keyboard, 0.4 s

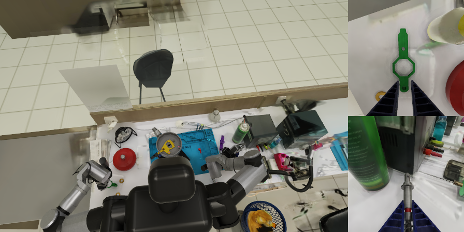R 398 1277 460, 72 45 52, 59 -1 -81, 13. L -447 1261 264, -16 99 2, 16 0 99, 21. Camera 1323, -2 86 51, 100 2 0

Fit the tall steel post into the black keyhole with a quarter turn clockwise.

R> a33 r41 s2 k5 e1 j6 x13
